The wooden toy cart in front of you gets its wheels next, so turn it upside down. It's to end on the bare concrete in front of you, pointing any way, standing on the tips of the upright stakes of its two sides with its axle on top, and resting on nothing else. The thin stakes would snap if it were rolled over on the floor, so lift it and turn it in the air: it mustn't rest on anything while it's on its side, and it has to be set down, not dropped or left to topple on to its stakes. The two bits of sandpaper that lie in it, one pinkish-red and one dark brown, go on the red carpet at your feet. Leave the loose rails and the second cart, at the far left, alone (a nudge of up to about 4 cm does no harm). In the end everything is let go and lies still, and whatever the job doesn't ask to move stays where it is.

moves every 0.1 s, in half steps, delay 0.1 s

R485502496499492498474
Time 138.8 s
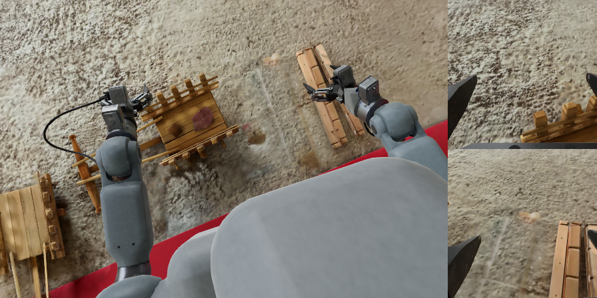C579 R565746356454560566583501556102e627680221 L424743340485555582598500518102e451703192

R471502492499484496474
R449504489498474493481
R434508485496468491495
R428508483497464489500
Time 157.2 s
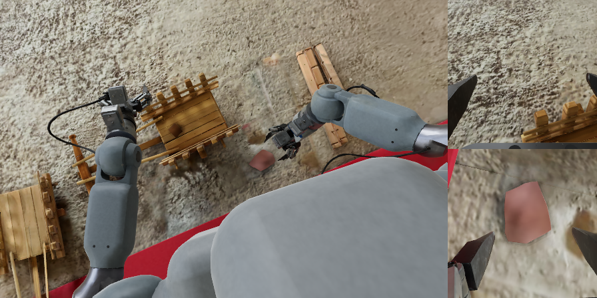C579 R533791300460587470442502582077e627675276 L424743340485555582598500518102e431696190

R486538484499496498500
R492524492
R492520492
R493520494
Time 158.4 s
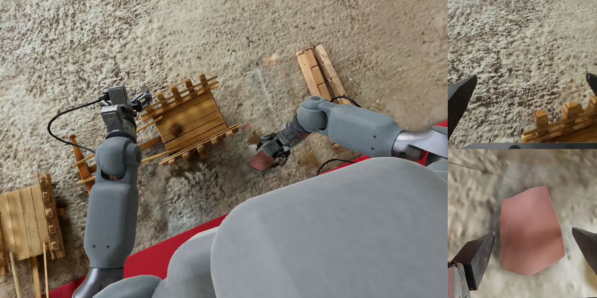C579 R528803295461587468441503581077e619683276 L424743340485555582598500518102e431696190

hold
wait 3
R501502498500498500495
R501502498500498500495
R500500500500500500493
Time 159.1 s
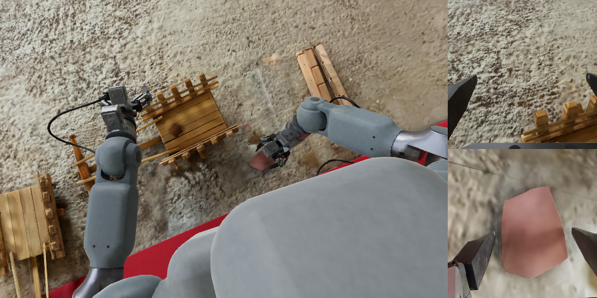C579 R528803294462587468440503580075e619683276 L424743340485555582598500518102e431696190

R500500500500500500493
R500500500500500500493
R500498500500500500493
R500498500500500500493
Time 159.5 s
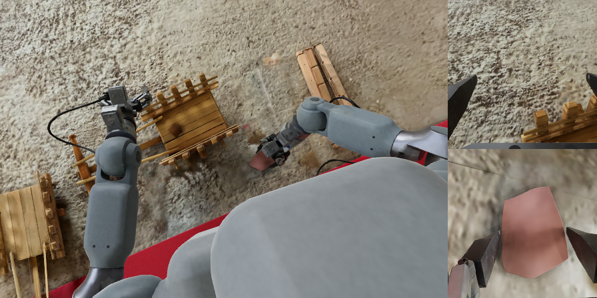C579 R528803294462587468440503580066e619683276 L424743340485555582598500518102e431696190

R500500500500500500493
R500500500500500500493
R500500500500500500493
R500500500500500500493
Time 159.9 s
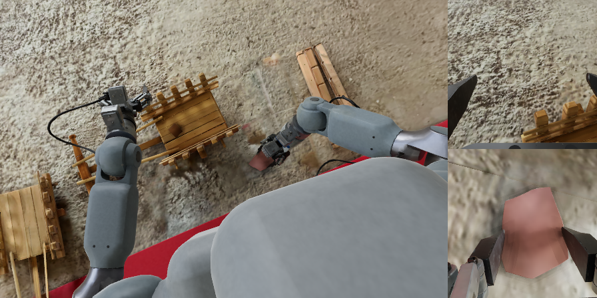C579 R528803294462587468440503580057e619683276 L424743340485555582598500518102e431696190

R500500500500500500493
R500500500500500500493
R500500500500500500493
R500500500500500500495
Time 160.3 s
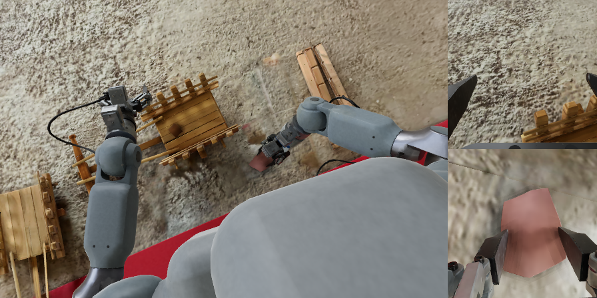C579 R528803294462587468440503580052e619683276 L424743340485555582598500518102e431696190

R500500500500500500495
R500500500500500500506
hold
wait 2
R502500501500500500522
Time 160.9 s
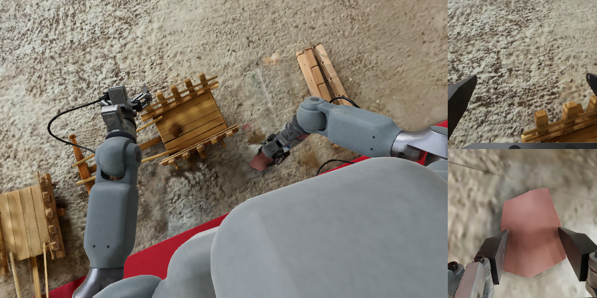C579 R528803294462587468440503580052e619683276 L424743340485555582598500518102e431696190

R502500499500500500522
R502500499500500500516
hold
hold
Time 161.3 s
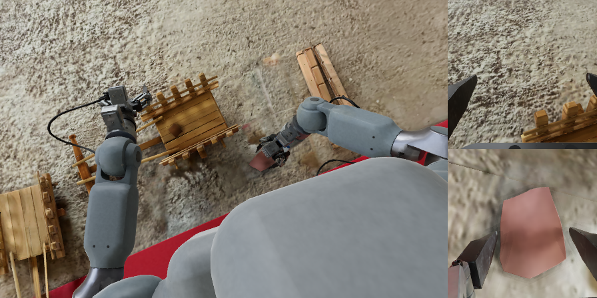C579 R528803294462587468440503580073e619683276 L424743340485555582598500518102e431696190

R502502499
R500504500
R500504500
R500504500
R498504499
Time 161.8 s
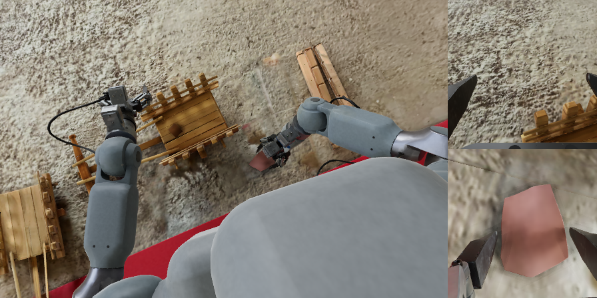C579 R529804294462587468440503580073e619683276 L424743340485555582598500518102e431696190

R498504499
R498506499
R500500500
R500500500
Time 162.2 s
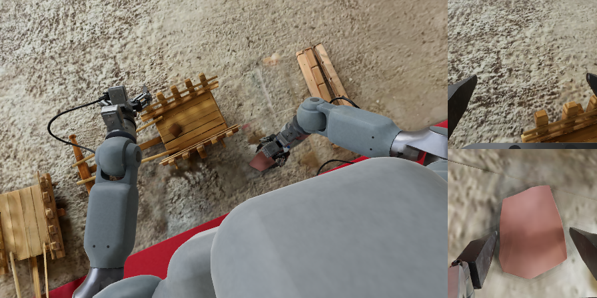C579 R528804294461586468440503580073e618683276 L424743340485555582598500518102e431696190

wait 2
R500500500500500500495
R500500500500500500495
R500500500500500500493
R501500498500500500493
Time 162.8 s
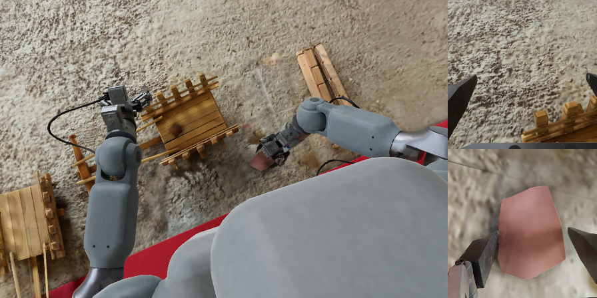C579 R528804295461587468440503580069e618683276 L424743340485555582598500518102e431696190

R502500499500500500493
R502502499500500500493
R502502499500500500493
R502502501500500500493
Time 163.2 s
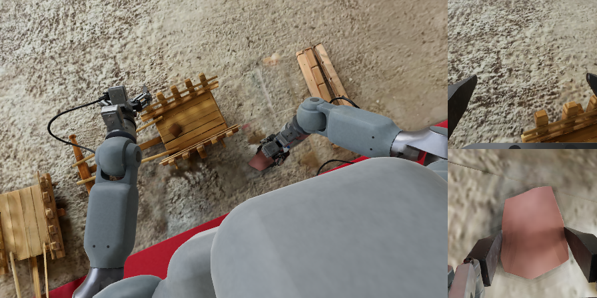C579 R528804294461586468440503580061e618683276 L424743340485555582598500518102e431696190

R502502501500500500493
R502502501501500498493
R502502501501502498493
R501502502500500500495
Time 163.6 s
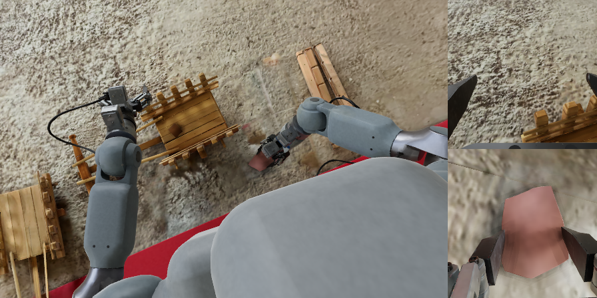C579 R528804294461586468440503580057e618683276 L424743340485555582598500518102e431696190

R502502501500500500495
R504504501501500498506
R502502501
R502502501
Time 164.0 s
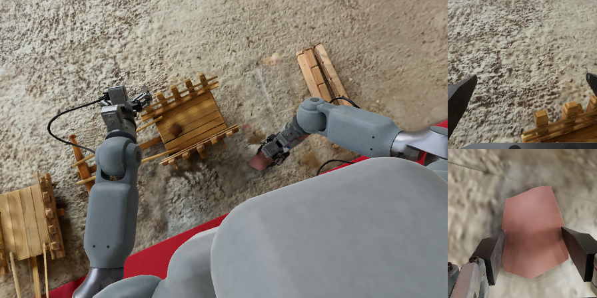C579 R528804294461586468440503580057e618683276 L424743340485555582598500518102e431696190

R502502501
R502504501
R502490501
R504476501
R504454501
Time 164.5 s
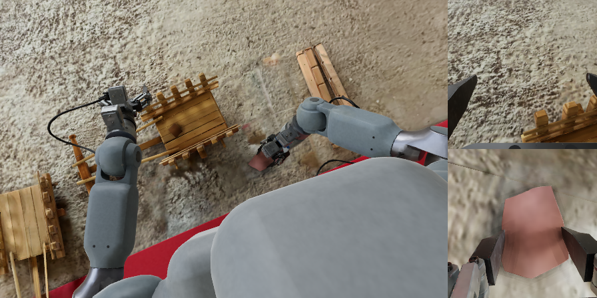C579 R528803294462587468440503580057e620682276 L424743340485555582598500518102e431696190

R502438501499502502500 Le479490501
R524446494499506504500 L504502493498506499460e462478494
R549464486499510504500 L508506484498512501460
R554480485500510500500 L510504484498512501470
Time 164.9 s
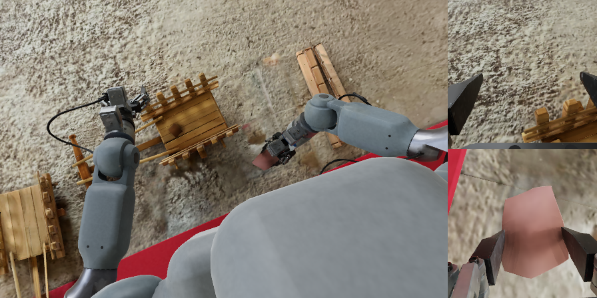C579 R533793293460586469442503582057e627676274 L423743339487555582599500516083e426693189

R550486484499510502500 L515510473496518501489
R554490483499512504500 L519512466494526500500e435448479
R562498483500512500500 L513514464493524502500e436446483
R560498483500512500500 L517512467495524503500
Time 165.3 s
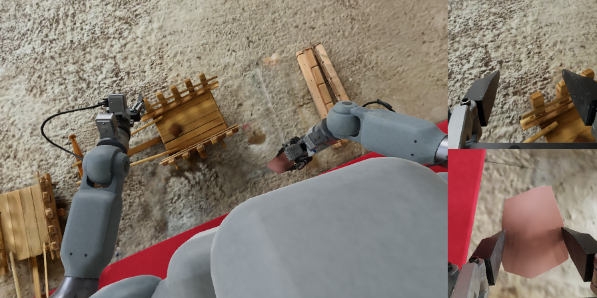C579 R545791290457586472449503586057e636668270 L426745334498558582600501502062e417686186

R561496481499512502500 L524512465494528500500
R560498485499510502500 L515514465494524500500
R560498485499510502500 L512514464495524503500
R564498484499514502500 L517520459493526502500e459454498
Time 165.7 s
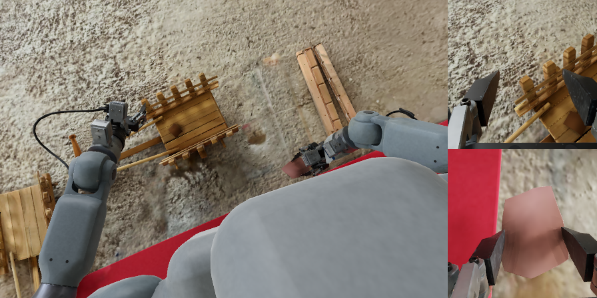C579 R557791286454585475456503590057e643660266 L429746328513560579599501483062e409677184

R564500484500512500500 L512518464493524502500e465458501
R564498484500510500500 L513514466494524500500
R566496484499512502500 L514516462493526502500
R564500486498512499500e517470484 L509516465493524502500
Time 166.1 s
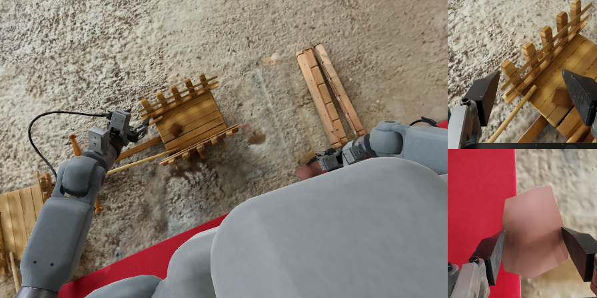C579 R569790282451584479464502593057e647652264 L433749320527564572594501465062e402669184

R564502484498512499500e515474483 L511516466493524502500
R566498486499514502500 L512516464493526502500
R568500485500512500500 L511516466494524500500
R566500486500512500500 L511530472496522501500
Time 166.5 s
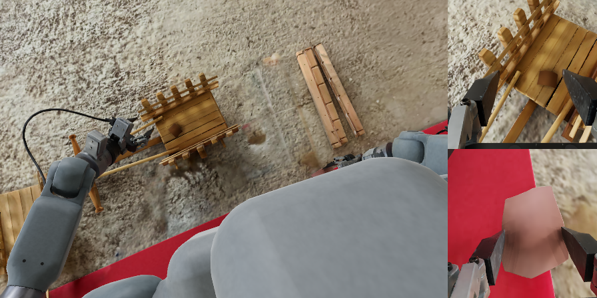C579 R582790279448584482472503596057e650645261 L436752313539567563585500448062e398665185

R567500482500512500500 L518546472495524503500
R567502482498510499500 L519548474493522502500
R563502479498510499500 L515556491496512501500
R564504484500512500500 L513566505498506499500
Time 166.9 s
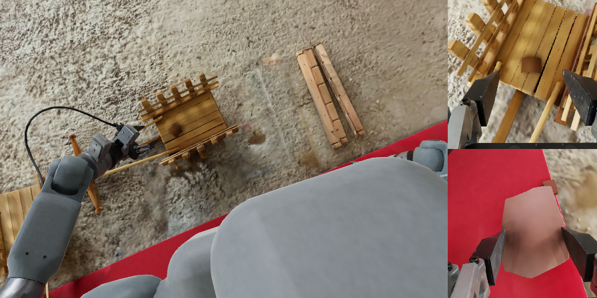C579 R594790276446583486480503598057e651641261 L439760308547569554576499435062e398666189

R565504482498512499500 L516568502
R542504488498508499500 L506544502
R524516496 L503536505
R510526501 L504534507
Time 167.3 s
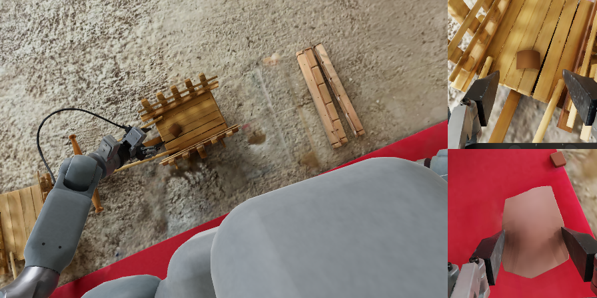C579 R604791273445583489486504599057e652640260 L442770309549570552574498433062e402673192

R508528500 L507534504
R508522502 L503530503
R506516502 L503524505
R504514499500502500500 L503520503
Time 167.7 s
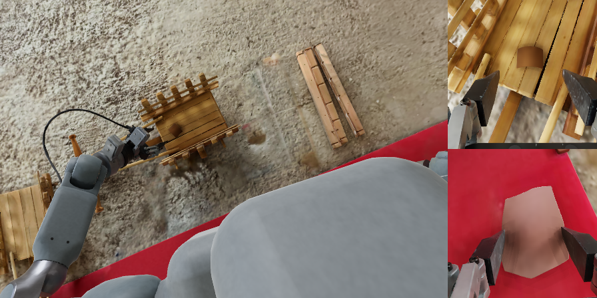C579 R606796273445583490487504599057e651645258 L443776310549570552574498433062e404676195

R504512499 L503516503
R504512499 L501516502
R504512501 L503516503
R502512501 L504516501
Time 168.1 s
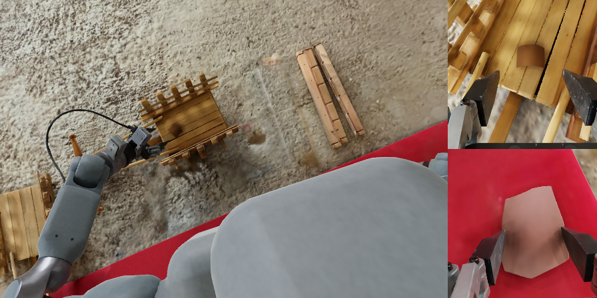C579 R607798272445583490487504599057e650647257 L443779311549570552574498433062e405678196

R500506500 L502510501
Re501504490 L500506500
Re501504490
R499500504
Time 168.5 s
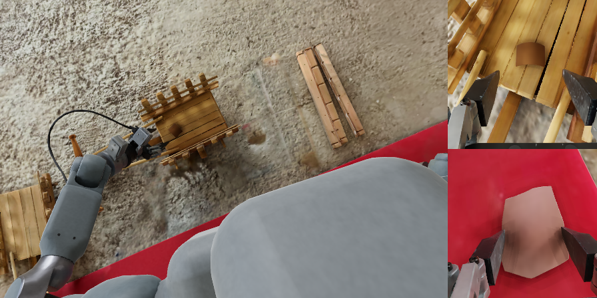C579 R607799272445583490487504599057e650649256 L444780311549570552575498433062e406679197

R499500504
hold
R497500503
R497500503
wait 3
R500500500500502500522 L508512508497502503500
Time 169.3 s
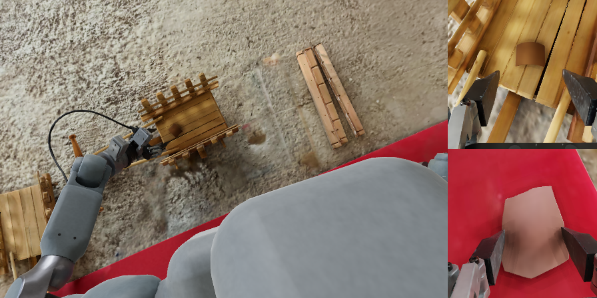C579 R607799272445583490487504599057e650649255 L444781311549570552574498433062e406679197

R500500500500502500522 L518526517492504508500
R500478500500500500516 L527530524492504506500
R499456502 L527530524495504505500
R498436508 L517532515495502505500
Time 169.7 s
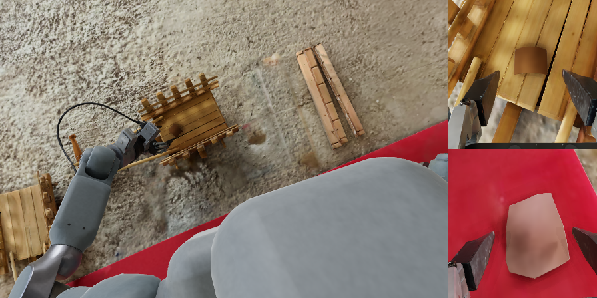C579 R607797272445583490488504599078e651646256 L448785315547574548573499432062e408682203

R494430509 L515526512
R492434508 L510522511
R491458504 L505516505
R489470510 L501510504
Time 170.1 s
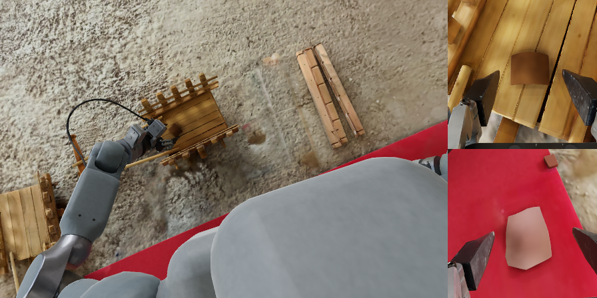C579 R607784274445583490487504599078e653633262 L451790317546575547572498431062e411685207

R490472516 L501506502
R494472521 L503504503
R494478515 L503506503
R495484511 L501504502
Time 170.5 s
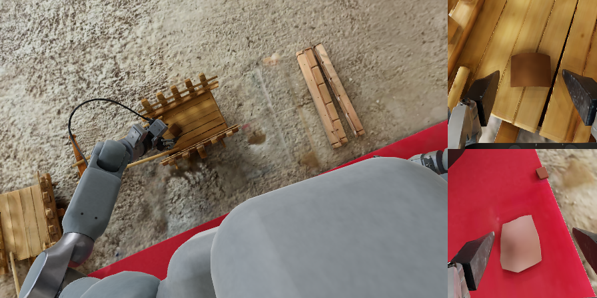C579 R605779277445583490488504599078e653628265 L451792318546576547572498431062e412686208

R496486509 L502504501
R497486510
R497486510 L502502501
R497488510 L499502502
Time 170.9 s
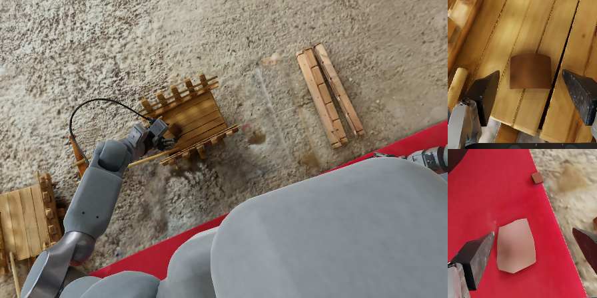C579 R605776279445583490488504599078e652625266 L452792318546576547572498431062e413687209

R497488510 L501502502
R498494506
R499498504
hold
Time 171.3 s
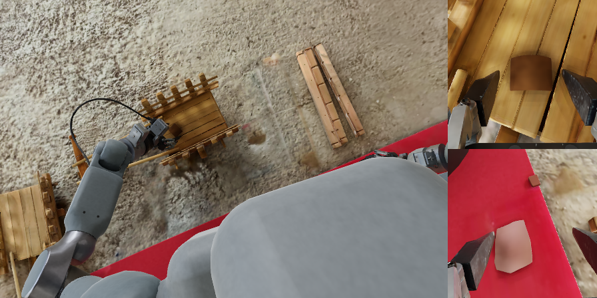C579 R604774280445583490487504599078e652623267 L452792319546575547572498431062e413687209

hold
L498500499500500500495
L498500499500500500495
L500500500500500500493
L500500500500500500493
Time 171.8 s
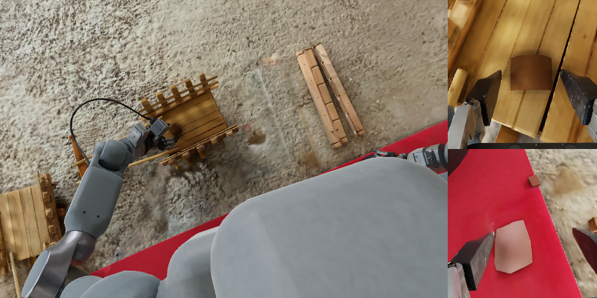C579 R604774281445583490488504599078e652623267 L452793319546576547572498431058e413687209

L500500500500500500493
L500500500500500500493
L500500500500500500493
L500500500500500500493
